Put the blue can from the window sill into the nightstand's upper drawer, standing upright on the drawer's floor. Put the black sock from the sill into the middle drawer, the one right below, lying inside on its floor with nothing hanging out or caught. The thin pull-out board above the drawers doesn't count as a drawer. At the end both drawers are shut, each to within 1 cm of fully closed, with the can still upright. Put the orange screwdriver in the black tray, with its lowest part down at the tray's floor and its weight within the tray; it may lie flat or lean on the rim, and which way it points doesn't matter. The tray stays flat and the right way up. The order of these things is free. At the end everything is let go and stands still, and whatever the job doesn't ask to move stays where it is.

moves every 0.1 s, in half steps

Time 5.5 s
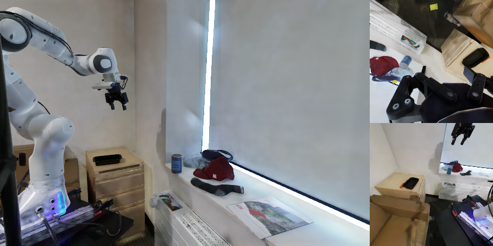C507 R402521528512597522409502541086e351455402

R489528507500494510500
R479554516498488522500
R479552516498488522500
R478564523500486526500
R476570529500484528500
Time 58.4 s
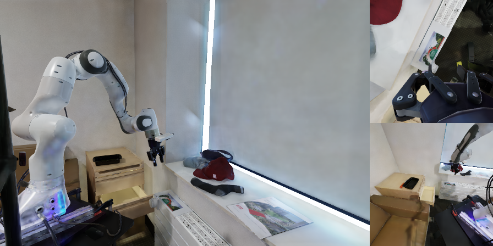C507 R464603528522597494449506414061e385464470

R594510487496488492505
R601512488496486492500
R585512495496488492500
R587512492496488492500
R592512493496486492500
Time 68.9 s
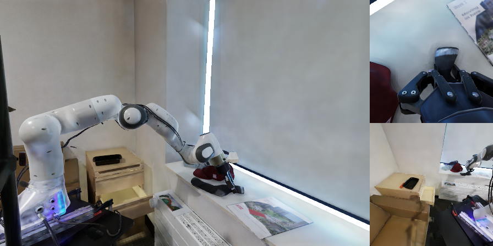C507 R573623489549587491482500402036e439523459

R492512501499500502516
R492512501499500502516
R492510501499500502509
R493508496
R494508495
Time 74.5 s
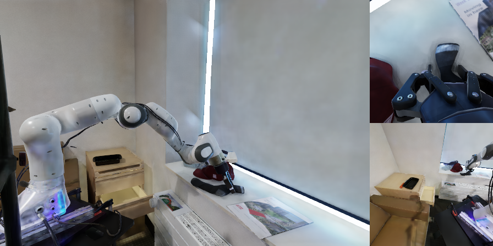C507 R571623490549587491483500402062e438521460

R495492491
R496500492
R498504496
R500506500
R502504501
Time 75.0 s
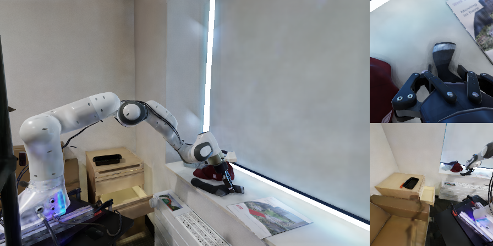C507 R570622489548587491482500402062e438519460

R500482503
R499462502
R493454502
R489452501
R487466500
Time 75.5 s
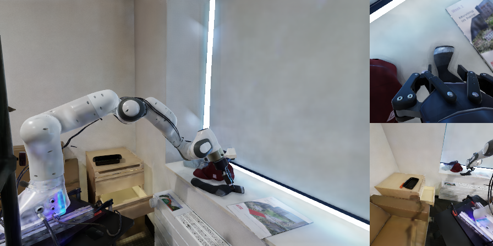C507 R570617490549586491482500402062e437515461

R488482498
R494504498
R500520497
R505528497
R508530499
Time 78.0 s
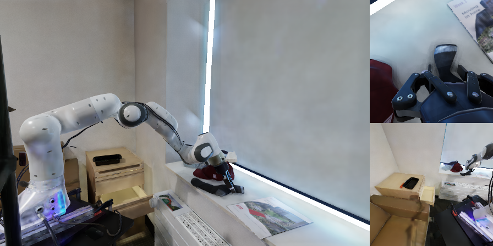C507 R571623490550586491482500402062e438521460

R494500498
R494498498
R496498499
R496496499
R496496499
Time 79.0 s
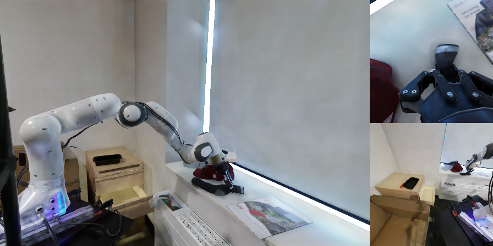C507 R571622490549587491482500402030e438520460

R495500496500500500470
R495502496499500502472
R497502497500500500472
R497502500500500500472
hold
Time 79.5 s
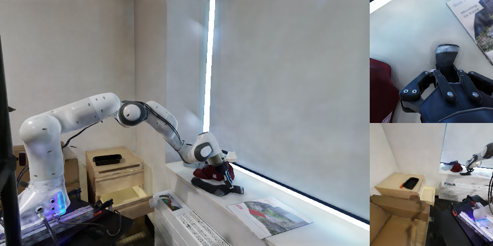C507 R571622489549587491482500402028e438520460

hold
hold
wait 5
R489466494
R477430486
R464386475
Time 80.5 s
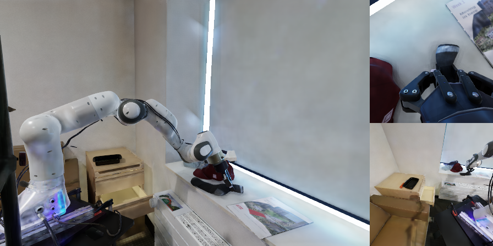C507 R570619489549587491482500402028e437515460

R450354466
R437336460
R424334457
R398350463499506504490
R376368468499512507490
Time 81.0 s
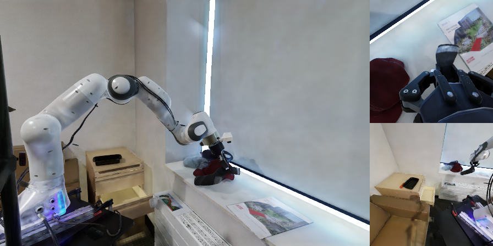C507 R561592485550586492482501402028e427490458

R367406478501516508490
R368436487502520510490
R376458490502522510490
R408472486502520507490
R415480489501522506490
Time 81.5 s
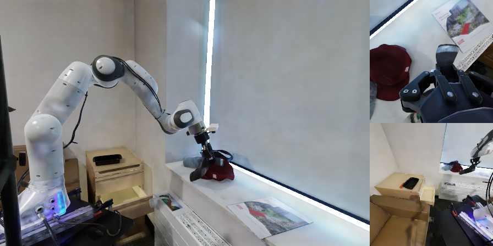C507 R540582487545589490474502403028e413473457

R418484492501524506490
R413486498501526506490e448458491
R430484499502522504490e458466488
R429482501502522504490
R426482501503522505490
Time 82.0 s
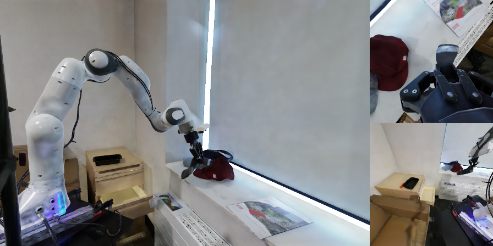C507 R525583490540591487464502407028e405467457

R418482505503524505490
R433482502502522504490
R431480502500522503490
R429480501502524501490
R422482503503526503490
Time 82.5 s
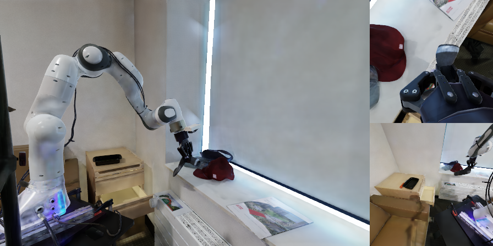C507 R509584493535592485455502411028e398462455

R438480500502522501490
R436480502502522501490
R433478502503524503490
R427480504503526503490
R443478502502522501490
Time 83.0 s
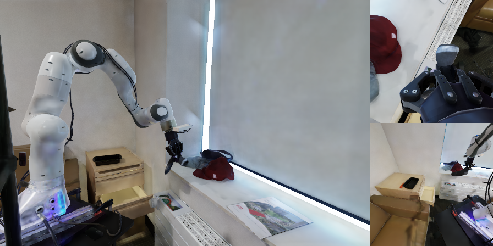C507 R493585497530594483445502416027e392459453

R441478506502522501490
R437480507503522503490
R427484512503524503490
R443482510503522503490
R439484514503522503490
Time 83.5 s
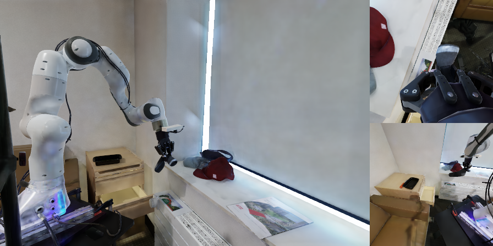C507 R479586500526595482438502422027e387456451

R438486519503524503490
R428490524505526504490
R444488521505524504490
R441490524505524504490
R437492529506526505490
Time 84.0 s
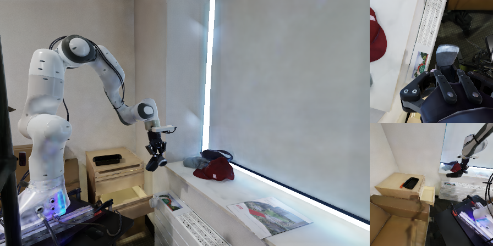C507 R465588504522596481430501428027e383455450

R429496535505528507490
R443494531505524507490
R443498534503524505490
R442500535506526505490
R434504542506528505490
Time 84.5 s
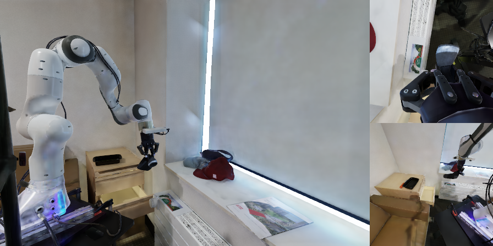C507 R451591510516597481423500436027e381454450

R448500535503524505490
R447504539503524505490
R446508543505526507490
R441514550505528507490
R455512545503524505490
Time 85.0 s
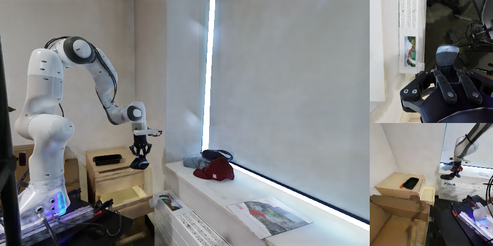C507 R437594516511598482417499445027e379454452

R456518550503524505490
R455524554503526505490
R449530562505528507490
R463524557503524505490
R464528566505524504490
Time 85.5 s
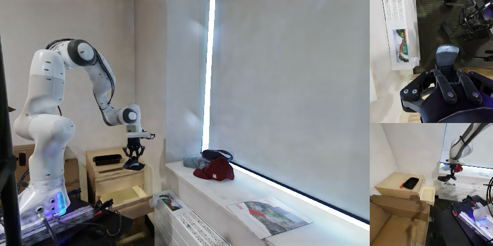C507 R424599522505598482411496454027e378456456

R464530574506526505490
R460534583506528505490
R472530575507524504490
R469534578507522504490
R465536580507524504490
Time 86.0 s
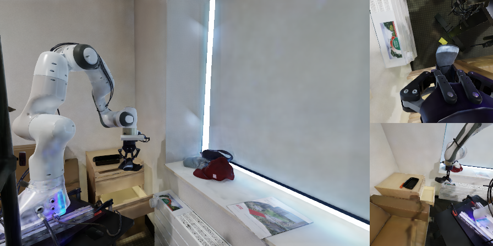C507 R414604529501599483407494463027e377458462

R457538586506526505490
R469532578505524504490
R466534581507524504490
R464538584507524504490
R456540588508526506490
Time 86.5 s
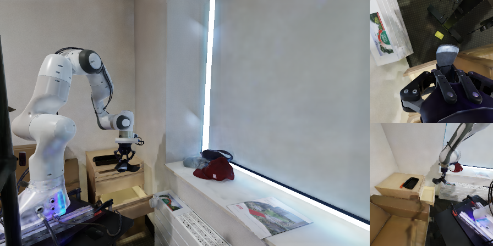C507 R403610538496599485404492473026e377462469

R465534580506524505490
R464538582506524505490
R461540585507524504490
R453544588506526505490
R463538579506524505490
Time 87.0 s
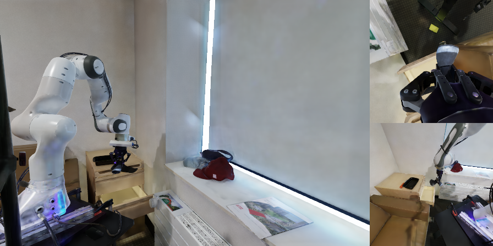C507 R391616546492599488402489482026e376466476

R464544582506524505490
R465552583506524505490
R460560586506524505490
R470554577505520504490
R472564575506518502490
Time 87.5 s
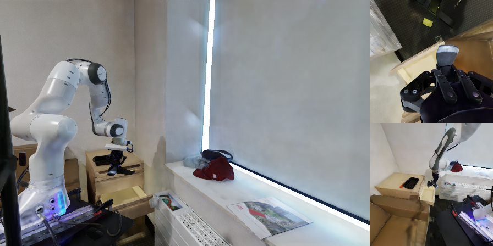C507 R382624554488599490401487491026e375472483

R476572573506518502490
R473582576506520502490e509578567
R482572568505518504490e511570559
R488582565503516503490
R497588563503514503490
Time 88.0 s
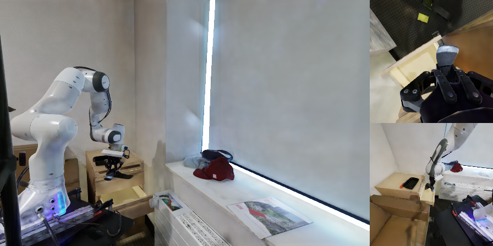C507 R375635559486599492401486495026e375480491

R497598563504512501490
R500586560504512501490
R500592557504510501490
R501596555504510501490
R502604557503510500490
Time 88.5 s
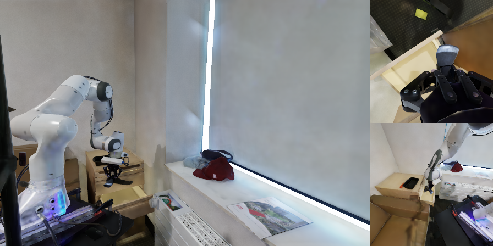C507 R372650563485599492401485497026e375493499

R505590551503510500490
R506596549504510498490
R508600550504508498490
R509608549504508498490
R510594547504508498490
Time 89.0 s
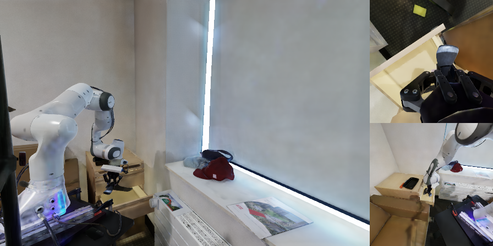C507 R370665565485599492401484497026e375506504

R511600543504508498490
R514604540504508498490
R515612538504508498490
R515598536504508498490
R516602534504508498490
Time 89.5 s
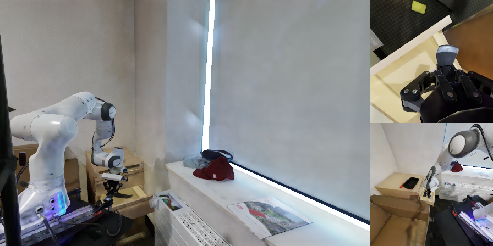C507 R370680566484598492401484498026e376520508

R516606534505506497490
R516604534505506497490
R516604534505506497490
R517602532505506497490
R517598530505504497478
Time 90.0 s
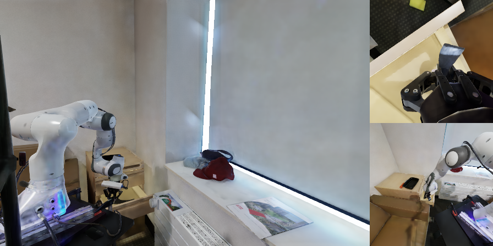C507 R369694567484598493401484499023e375533508

R518596528505504497478
R518576525503504497478
R519564518
R515552510500502497525
R512548502500502497525
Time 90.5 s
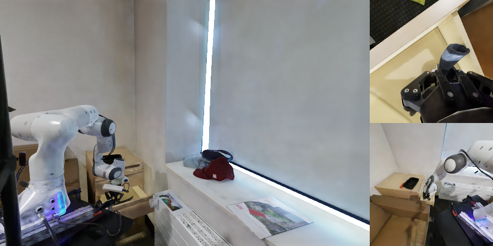C507 R370701570484599495401484500027e375541508

R510540500498502499524
R512526507500502497516
R515508520503502497507
R514492530
R510484526
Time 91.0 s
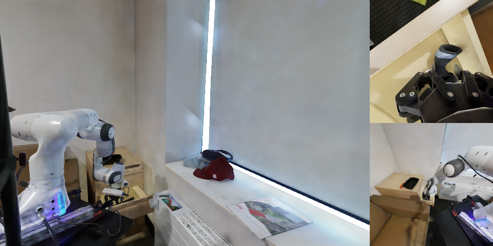C507 R371706569485599494401485500048e374547507

R504486517
R502490504
R499494494
R499496492
R499496492
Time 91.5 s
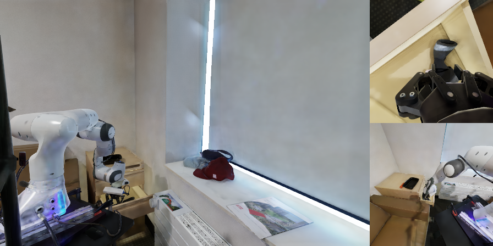C507 R371705571485599495401485501048e374547507

R500456490
R502418491
R508378484
R516350477
R523342462
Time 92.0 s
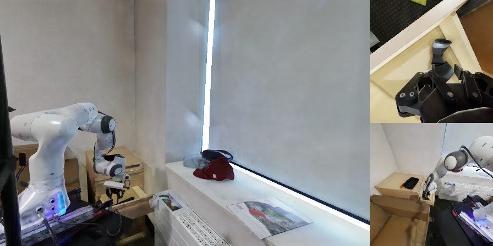C507 R373692572486599495401486501048e375535508

R529344449
R522386451
R512428458
R501464470
R495486481
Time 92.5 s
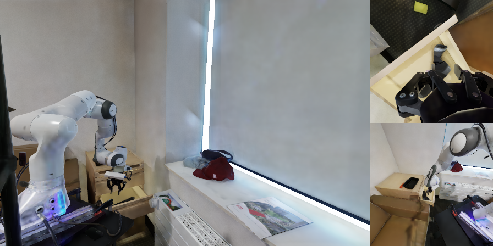C507 R376676567486599493401486503048e377516507

R496496489504494501500
R497496497504496501500
R496494502504496501500
R496492505
R496492505e514494496
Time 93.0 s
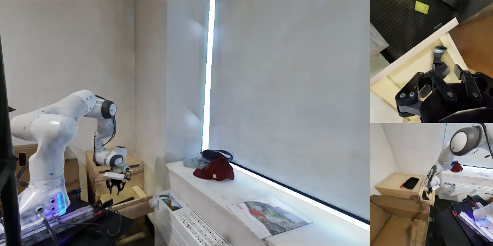C507 R376676566486599494401486501048e377515507

R499496502e515496497
hold
R504502498
R503502500
hold
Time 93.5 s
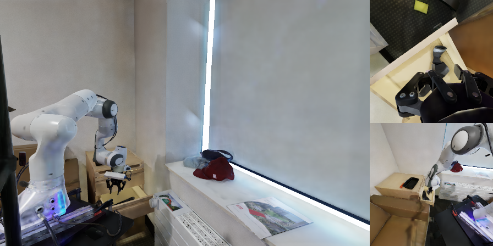C507 R376675566485599494401485500048e379515506

hold
hold
hold
hold
hold
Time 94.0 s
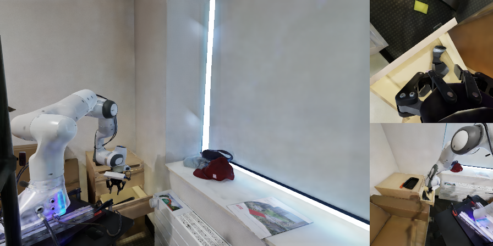C507 R376675566485599494401485501048e379515506

hold
hold
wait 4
R518502476504500498491
R534502450507500495491
R546502429509502495494
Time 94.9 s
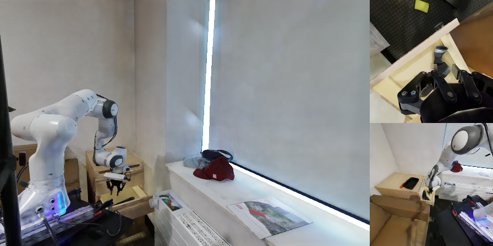C507 R377676565486599496401486502038e380515506

R556496414509500495491
R558488408509498495491
R557480407509498495491
R539478428508496496500
R535484430508496496488
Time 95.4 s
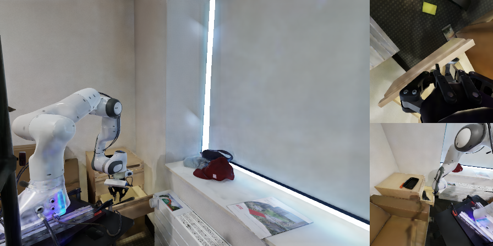C507 R389678549491600503400491504027e387512504

R535492430510496498488
R541500422511496496491
R531500437508496499500
R519528458507496501489
R507556482507496501489
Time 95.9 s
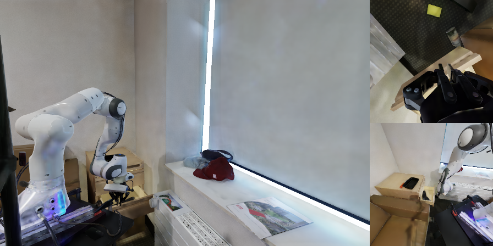C507 R395679538494600507400493503010e394513501

R499584494509496502492
R499576502507496501500
R492580519507496504495
R487578538507498504500
R480560559510498503500
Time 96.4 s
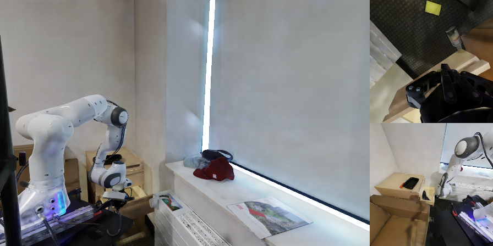C507 R392690538492599510400492503001e396523502

R474542566509498502500
R471526569509496502500
R468514570509498502500
R460512576511498506500
R454514581514500509500
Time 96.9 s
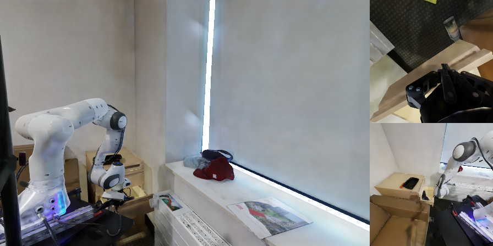C507 R386693548490598515401490501001e395529503

R454514581515500510500
R447514592518500512500
R445514595521500515500
R449514590521500515500
R446514593524500515500
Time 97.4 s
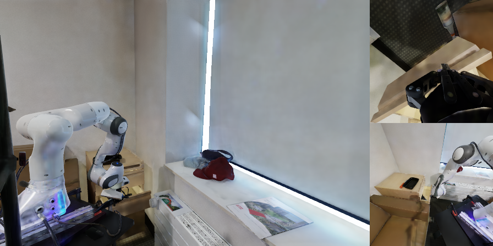C507 R377693561483596524402482501001e396534503

R445514597524500515500
R450514591524498512500
R446514596524498512500
R445514597525498513500
R450514591524500512500
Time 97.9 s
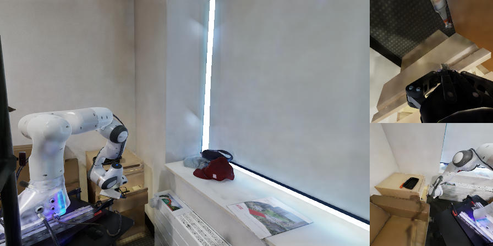C507 R368693575475591534403474498001e398543501

R452514590522500511500
R455514585519500508500
R468514567515500504500
R472514562512498502500
R476514558507498501500
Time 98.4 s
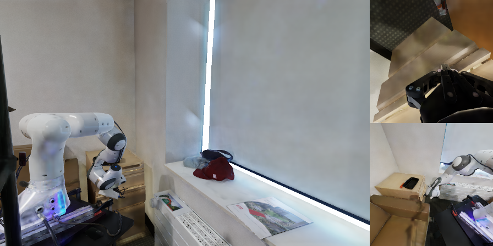C507 R361693585471586542405470497001e397551500

R475512555
R481512544
R484512541
R485512537
R486512535
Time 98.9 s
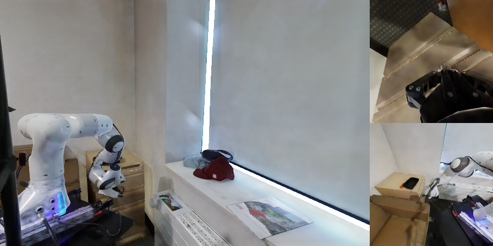C507 R359694589471586542405470495001e394553500

R482508540
R479506545
R473504548
R472502549
R473498548
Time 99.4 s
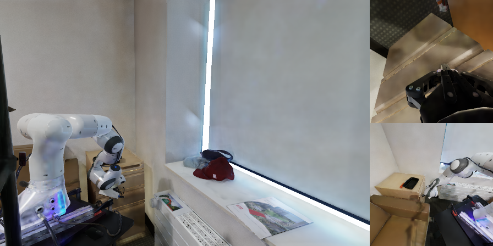C507 R359696590471586541405470495000e392555500

R473492545
R474490544
R476488542
R476486542
R476486542
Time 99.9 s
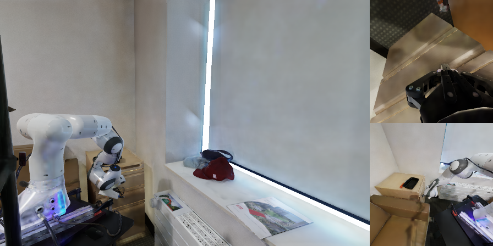C507 R358697591471587541405471495001e392555500

R476484542
R476484542
R492478516498502499500
R505470491494502495500
R511466481492502494500
R531444447488504490500
R549426419480506486500
R553392414477512486514
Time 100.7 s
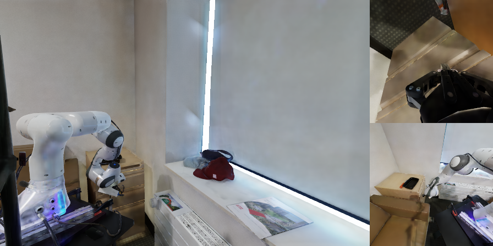C507 R361691586474589538404473498002e391546503

R552364418473518488505
R541338435475524490506
R528370448479518491500
R521368450481518492500
R521366447477520494504
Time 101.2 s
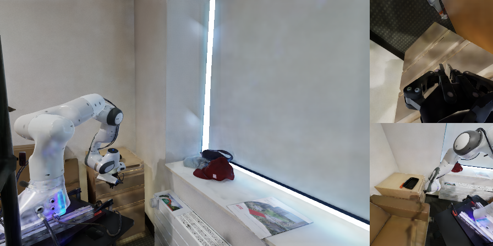C507 R366669581482593533403477512010e387518504

R522356445475524495500
R524340449474526494509
R520328451475528495505
R514322455475530495508
R509322455477532496505
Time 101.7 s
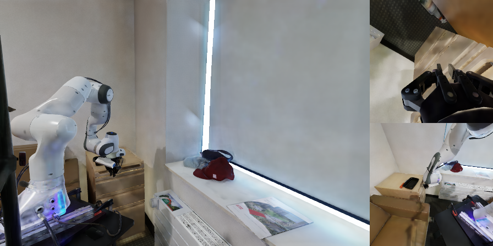C507 R369642578490596525406483530022e374491498

R492328472478534498509
R475336487482538500506
R457372508486536501509
R445406522489532504505
R442436532492530504500
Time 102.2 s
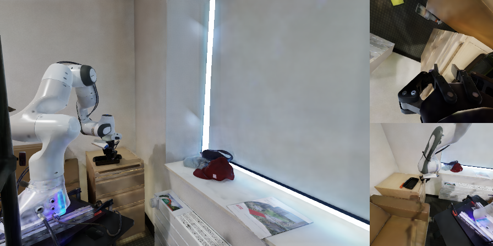C507 R363616581495598519415486550035e358474486

R461468528493520502500
R462484539496518502500
R458494551496516502500
R448500566497518503500
R458506556496512502500
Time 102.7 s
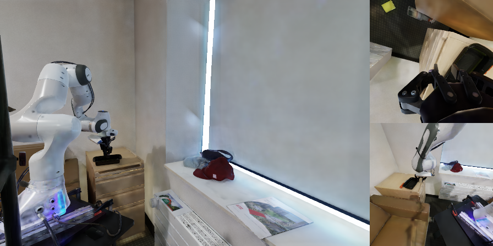C507 R353611589495598521422484560035e352475486

R453512563497512500506
R452516567497514500506
R445516576499516502500
R456516562499512502500
R454516565499512502500
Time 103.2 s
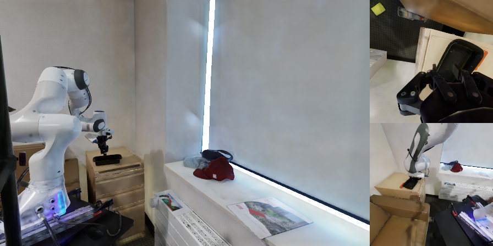C507 R344612599496597523428481567041e347481490

R451516569499512502500
R443514578499514502500
R455514564497512500500
R451516566497512500506
R448518569500514500506
